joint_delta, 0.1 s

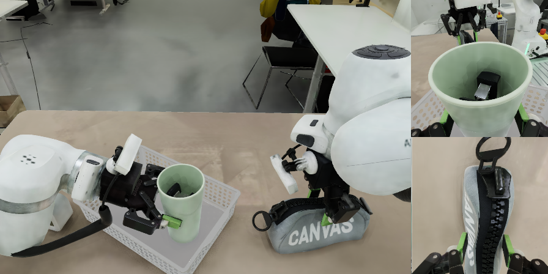R joints 23 -26 7 -158 2 133 -72, 318 -230 68, 0 0 -100, 98 21 0, 52. L joints -109 -71 94 -160 -18 169 112, 310 44 84, -16 -95 -28, -99 16 1, 78. Camera -62 14 569, 77 -1 -63, -1 -100 2

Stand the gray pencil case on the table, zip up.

R500502500502500500500530 L501499499499500501500505
